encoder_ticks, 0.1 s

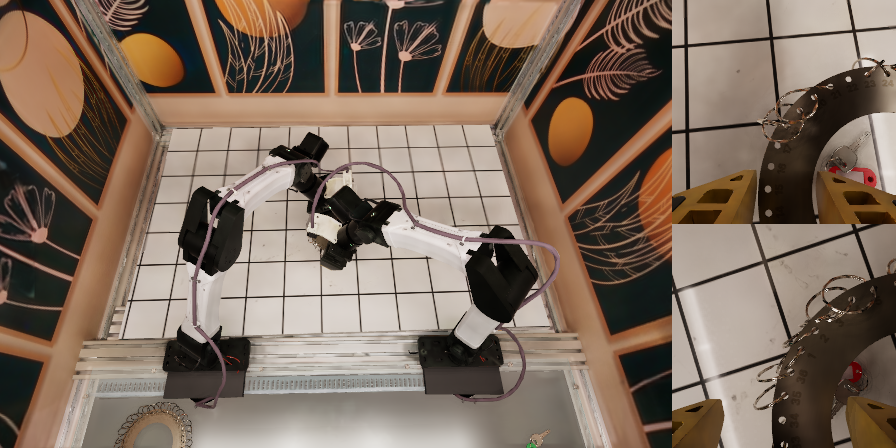R joints 49 96 67 -35 -13 -22, 237 10 109, 11 46 -88, 96 -29 -3, 59. L joints -31 121 98 -49 32 59, 354 -15 111, -7 -58 -81, -99 11 1, 27. Camera -154 14 957, 48 -2 -88, -2 -100 2
2605,3143,2805,1651,1898,1792,59,1694,3427,3162,1487,2415,2717,27

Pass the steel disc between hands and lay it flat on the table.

2606,3155,2799,1682,1917,1804,59,1694,3427,3162,1487,2415,2717,0
